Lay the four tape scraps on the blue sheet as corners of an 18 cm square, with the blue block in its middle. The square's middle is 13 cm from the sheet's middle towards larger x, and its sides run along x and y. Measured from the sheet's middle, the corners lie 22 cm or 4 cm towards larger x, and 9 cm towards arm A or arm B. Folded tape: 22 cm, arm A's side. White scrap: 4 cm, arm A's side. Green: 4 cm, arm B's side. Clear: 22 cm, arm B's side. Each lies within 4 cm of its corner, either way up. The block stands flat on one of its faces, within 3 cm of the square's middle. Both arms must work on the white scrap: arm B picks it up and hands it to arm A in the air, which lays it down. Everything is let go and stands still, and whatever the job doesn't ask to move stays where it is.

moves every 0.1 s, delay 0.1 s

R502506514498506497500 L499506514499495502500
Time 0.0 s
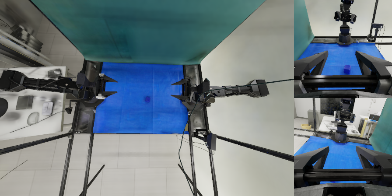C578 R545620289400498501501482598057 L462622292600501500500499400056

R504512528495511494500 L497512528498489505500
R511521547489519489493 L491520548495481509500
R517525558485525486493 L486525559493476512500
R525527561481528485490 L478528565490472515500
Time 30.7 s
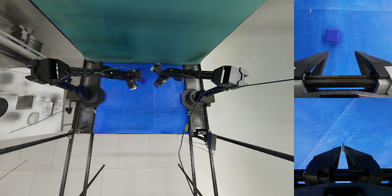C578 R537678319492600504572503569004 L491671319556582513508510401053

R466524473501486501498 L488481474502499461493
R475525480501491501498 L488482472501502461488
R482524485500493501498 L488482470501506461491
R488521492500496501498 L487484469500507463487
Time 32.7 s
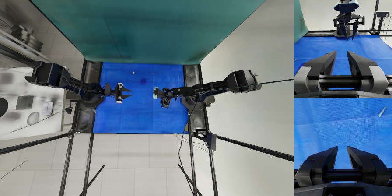C578 R542672279478597493505508600018 L480655291600497498498500400019

R552495450497463510500 L497503500
R553497455497462509505 L497502500
R554499458497462509505 L497503500
R554501463496463508500 L497502500
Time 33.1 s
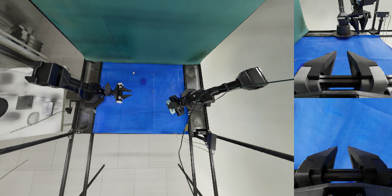C578 R559669261472593478457508590021 L480655291600497498498500400019

R555502466496463507500 L497503500
R556503471496462506500 L497503500
R557505473496462506500 L498502500
R557506477495462505500 L497502500
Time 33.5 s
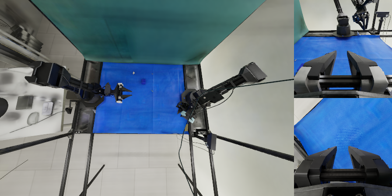C578 R577668249476589461419504559022 L480655291600497498498500400019

R558508480496462503500 L497502500
R558510485496462502500 L497503501
R560512487496462502500 L498502500
R560515491496463501500 L497502500
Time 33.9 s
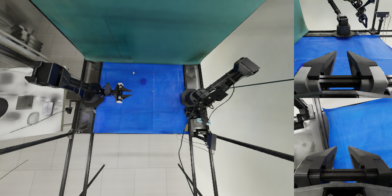C578 R596670241491585448401499514022 L480655291600497498498500400019

R559516493497463500500 L497502500
R554520498499468499500 L497503500
R549523501500472498500 L497503500
R536528503501481498500 L497503500
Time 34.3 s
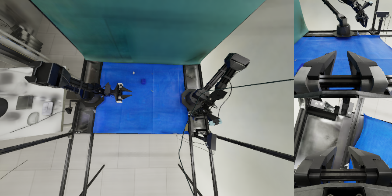C578 R615674238513583445405495470022 L480655291600497498498500400019

R524531504502488497500 L497502500
R512522504503495498500 L498503499
R506513504503500497500 L497502500
R504508504503500498500 L497503499
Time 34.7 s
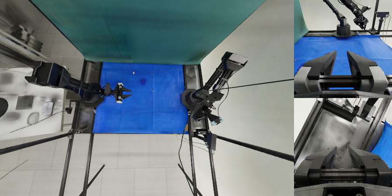C578 R623681238521582447410495456022 L480655291600497498498500400019

R503507504503500498500 L497503500
R503506504 L497503500
R503506504 L497502500
R503506504502500498500 L497503500
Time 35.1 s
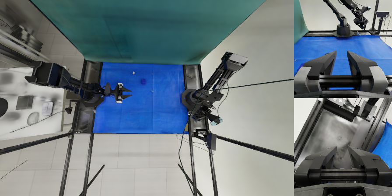C578 R623681238521582448410495456022 L480655291600497498498500400019

R503505504 L497502501
R503506504503501498500 L497503500
R503506504503501498500 L497503500
R502506504 L497503500
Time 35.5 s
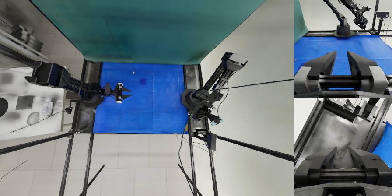C578 R623681238521582447410495456022 L480655291600497498498500400019

R503505504 L498503500
R503505504 L497502500
R503505504 L497503501
R503505504 L497502501
R503505503 L498502500
R503505503 L498502500
R503505504 L498502500
R503505504 L497502500
R503505503 L497503500
R503505503 L498502500
R503505504 L497503500
R502505504 L497503500
R503505504 L497502500
R503505503 L498502500
R504507502504505498500 L497503500
R506509500505510498500 L497502500
R508510500506511499500 L497502500
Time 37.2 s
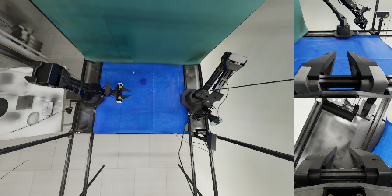C578 R623682238520583447408497461022 L480655291600497498498500400019

R506510501505506500500 L498503500
R504510501505509501500 L497503500
R503510500506516500500 L497503500
R505508500504509501500 L497503500
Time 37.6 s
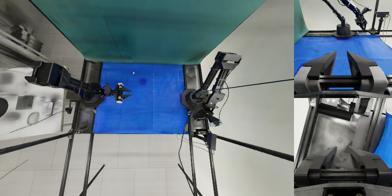C578 R625683237513585449403501477022 L480655291600497498498500400019

R504507499503509503500 L497503500
R501507498504515502500 L497503500
R505506496503515503500 L497501500
R504506494503516504500 L497503500
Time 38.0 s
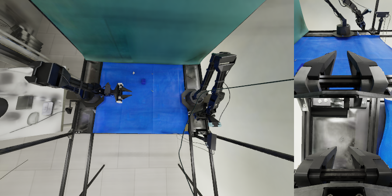C578 R626686237504587451400504498022 L480655291600497498498500400019

R504506494502516505500 L498503500
R503506494501516505500 L498503500
R503506494500516505500 L497502500
R502506494499517504500 L498503500
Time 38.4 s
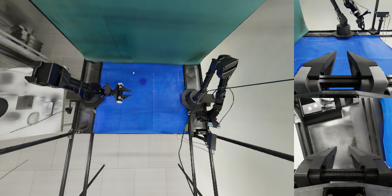C578 R628688236491588454403502523022 L480655291600497498498500400019

R502504496500510504500 L497503501
R502504496499508504500 L498502500
R501506496499511503500 L498503500
R501508497499511503500 L498503500
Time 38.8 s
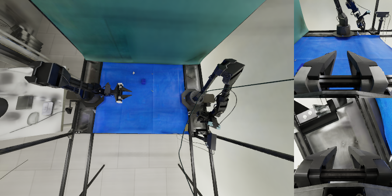C578 R629689235482587455408501540022 L480655291600497498498500400019

R500508497500506503500 L498502500
R500508497 L498503500
R499507498 L497502501
R500507499 L497503500
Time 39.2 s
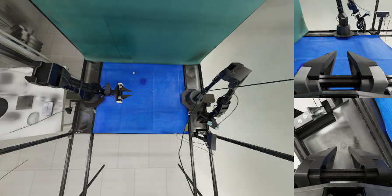C578 R629692234476587456412500547022 L480655291600497498498500400019

R499508499 L497503500
R499507500 L497503500
R498507501 L498503500
R497507502 L498502500
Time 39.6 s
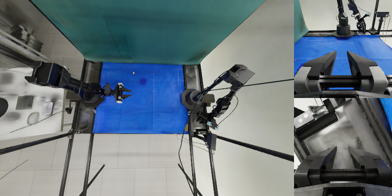C578 R629694233477587456412500547022 L480655291600497498498500400019

R497507502 L498502500
R496507503 L497503500
R495508504 L497503500
R495508504 L497503499
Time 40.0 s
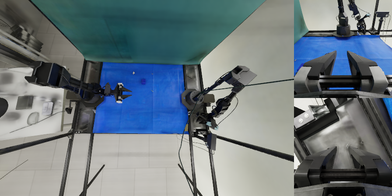C578 R630695232477586455412501547022 L480655291600497498498500400019

R495508505 L498503501
R495508505 L498503500
R494508506 L497502500
R500500500500500500500 L497502500
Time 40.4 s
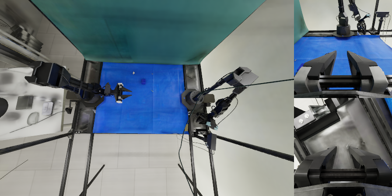C578 R630696232477586454412502547022 L480655291600497498498500400019

R500500500 L498503500
R498501501 L498503500
R498501501 L498502501
R498501501 L497502500
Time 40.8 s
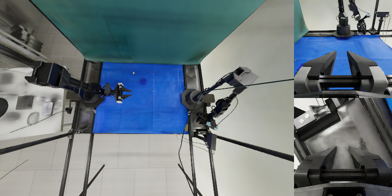C578 R630696232478586454412502547023 L480655291600497498498500400019

R496500501 L497502500
R494500502 L497502500
R491500502 L497503501
R489501504 L498503500
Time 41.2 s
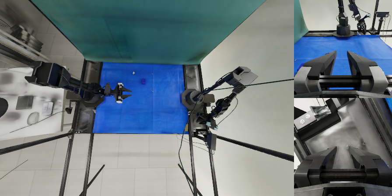C578 R630695231479586454412503547023 L480655291600497498498500400019

R488503505 L498502500
R491503505 L497503500
R493503505 L497502500
R495503505 L498502500
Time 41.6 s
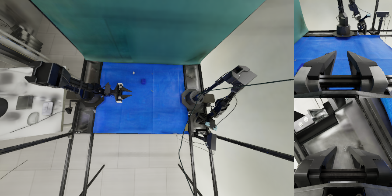C578 R629695231479586454412504547023 L480655291600497498498500400019

R495503505 L498503500
R494503505 L497502500
R494503505 L497503501
R495503505 L498502500
R495503505 L498502500
R495503505 L497503500
R494504506 L498502500
R494503505 L498503501
R495503504 L498502501
R495503504 L498502500
R495503505 L497502500
R495503505 L498503500
R495503505 L498503500
R494503504 L498503500
R494503504 L497502500
R495503505 L497503500
R495503505 L498503500
R495503505 L498503500
R495503505 L498502500
R495503505 L497503500
R495503505 L497502500
R495503505 L497502500
R492505505501500502495 L497502500
R490507507501500502495 L498502500
R493506505 L498503500
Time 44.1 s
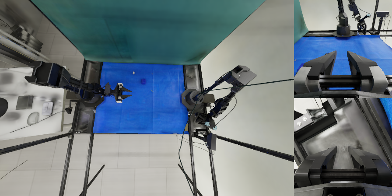C578 R628695232479586453412503547020 L480655291600497498498500400019

R495504504 L498503500
R495503504501500502495 L498503500
R495504504502500502495 L498503500
R495504505502500501492 L498502500
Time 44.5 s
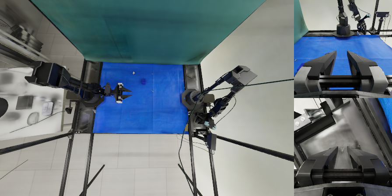C578 R627696232479586453411503546015 L480655291600497498498500400019

R496504504502501501493 L498502501
R496504504502500501495 L498502500
R497503504502500501495 L498502500
R497503504 L498502500
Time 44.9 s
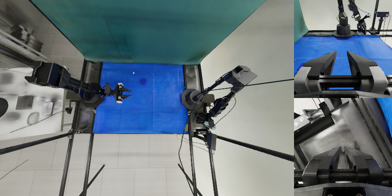C578 R627696232478586453412503547004 L480655291600498498498500400019

R498503504 L498502500
R497503504 L498502500
R497503504
R498497503501500501505 L498502500
R497492504 L498502500
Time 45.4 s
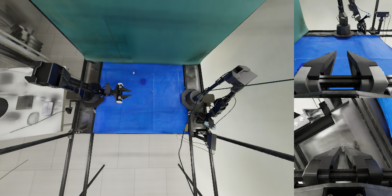C578 R627696232478586454411503546004 L480655291600498498498500400019

R498481509 L498502500
R499473513 L498502500
R500481510 L498502501
R501492505 L498502500
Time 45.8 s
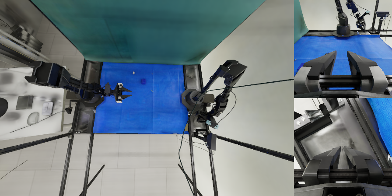C578 R626689235477586454411502546004 L480655291600498498498500400019

R501498501
R502499500 L498502500
R502499499 L498502501
L498502501
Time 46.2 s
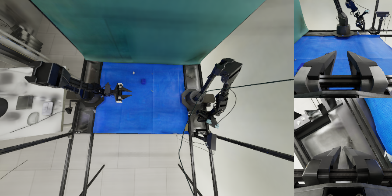C578 R626688236477586454412502548004 L480655291600498498498500400019

R502499498 L498501500
R502499498 L498502500
R502500499 L498502500
R501500498 L498502500
R501499498
L498502501
R502500499 L498501501
R502500499 L498502500
R502500499 L498502500
L498501500
L498502500
R501499498
R501499498 L498501500
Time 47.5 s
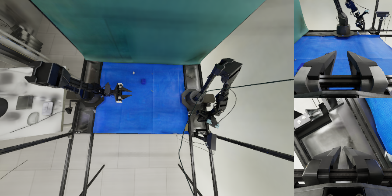C578 R626688236478586454412502547004 L480655291600498498498500400019

L498502500
L498502500
L498502500
L498502500
L498502500
L498502500
R492491500500503499500 L501502500
R485481500501505498500 L503502500
R468476499500513495500 L504503500
R455476499499519492500 L506503500
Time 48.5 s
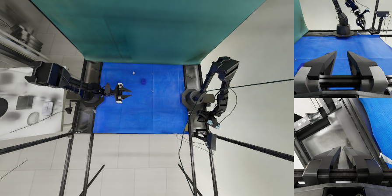C578 R623684236477587456412501548004 L480655291600498498498500400019

R444479500494522490500 L508503500
R439481502489523490500 L509503500
R437482504484522494500 L509503500
R436484507482521497500 L510503501
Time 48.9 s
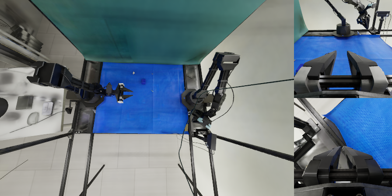C578 R603676236474585455426512566004 L482656291600498498498500400019

R437487511482521504500 L511503500
R436489514483523509500 L511503500
R438490517485521515500 L511503501
R437491520487521518500 L511503501
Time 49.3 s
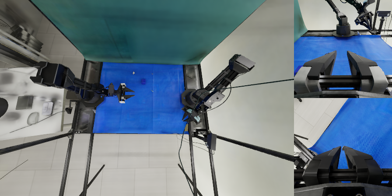C578 R580670240456573447441521578004 L486656291600498498498500400019

R437491524490520521500 L511503500
R438491526492519522500 L510502501499500501500
R439492529494518523500 L509502501
R440492532495518524500 L509503501
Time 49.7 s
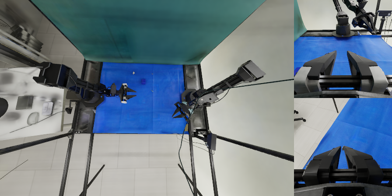C578 R557666247429551452454517587004 L489657290600499498498499400019

R442492536497517524500 L510503501
R443491538499517524500 L509502501
R444489539500516523500 L508502501
R443486540501516523500 L508502502
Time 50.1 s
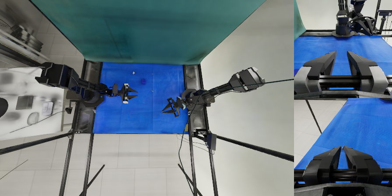C578 R537665258410529467468508594004 L492657290600499498498499400019

R444485543502516521500 L508502501
R446486544503515520500 L508501502500500501500
R451487545502515516500 L507501502
R455487545502514513500 L506501502
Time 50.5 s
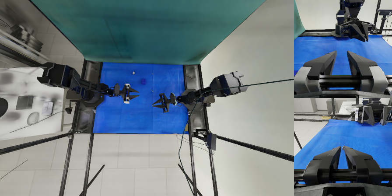C578 R517662271402508483483500599003 L494658290600500497497499400019

R462488541501512508500 L506501503
R467488539500511505500 L506502503
R474489533500509503500 L506501503
R479491528500508502500 L505501504
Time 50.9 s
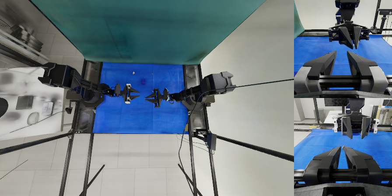C578 R504660284400501496496497600003 L496658290600500497497500400019

R489491519500505502500 L504502503
R496492512500503502500 L503501504
R499493508 L502501504
R500492506500502502500 L502500503
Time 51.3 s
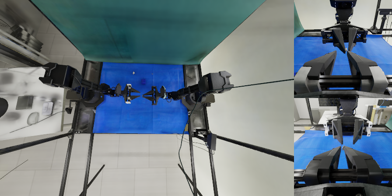C578 R500659288400501499499497600003 L496658290600500497497500400019

R500492507500502502500 L501500504
R501493507500502502500 L501500504
R501492507500502503500 L502499504
R501491507500502503500 L502499504
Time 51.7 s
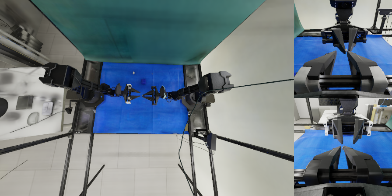C578 R500660288400502499499497600003 L496658290600500497497500400019

R501492507500502503500 L501500504
R501492507500503503500 L501500504
R501492507500502503500 L501500504
R501492506500502502500 L501500505
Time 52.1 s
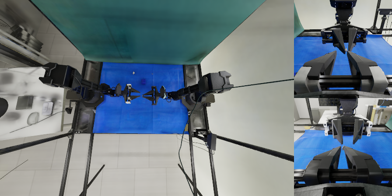C578 R500660288400501499499497600003 L497658290600500497497500400019

R501492506 L501500504
R501491506499502503500 L501500504
R501491507499502503500 L501500504
R501490506500502503500 L501500504
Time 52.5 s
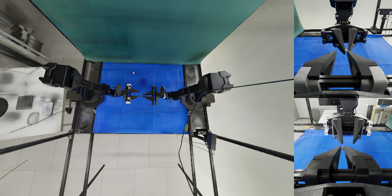C578 R500660288400502499499497600003 L497658290600500497497500400019

R501491507500502503500 L502500504
R501491506500502503500 L502500504
R501491507499502503500 L502499503
R501492506499502502500 L501500504
R501492506499502502500 L501500504
R501491507499502503500 L502499504
R501491506500502503500 L501500503
R501491506500502503500 L501500504
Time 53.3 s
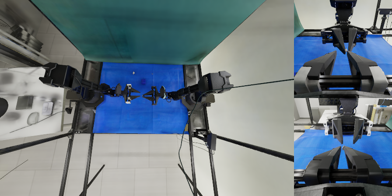C578 R500660288400502499499496600003 L497658290600500497497500400019

R501490506499502503500 L501500504
R501491507499502503500 L501500504
R501491506500502503500 L504500500
R501491506499502503500 L507501497
R501491506500502503500 L509501494
R501492506500502502500 L508502492
R501492507500502502500 L507502492
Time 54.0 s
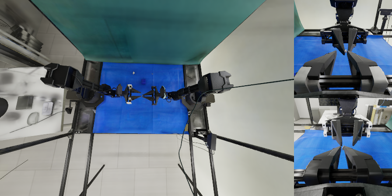C578 R500660288400501499499496600003 L498658289600500498498499400019

R501492507499502502500 L505501496
R501490506499502503500 L506500498
R501490506500502503500 L508500499
R501491506500502503500 L507500500
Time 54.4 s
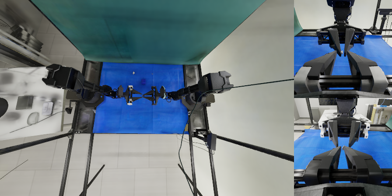C578 R500660288400502499499496600003 L500659287600500497497499400019

R501490506499502503500 L505500501
R501490507499502503500 L503500500
R501491506500502503500 L502499500
R501491506500502503500
